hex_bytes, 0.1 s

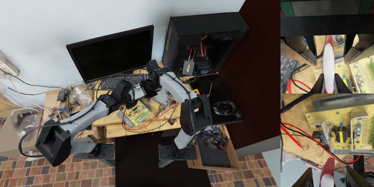R 18 749 436, -48 88 3, 47 29 -83, 39. L -13 739 418, 49 70 52, 46 30 -83, 13. Camera 893, 1 86 51, 100 -2 0

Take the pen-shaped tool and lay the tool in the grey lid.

8038057FB8008008009B6800800800800800800FFF
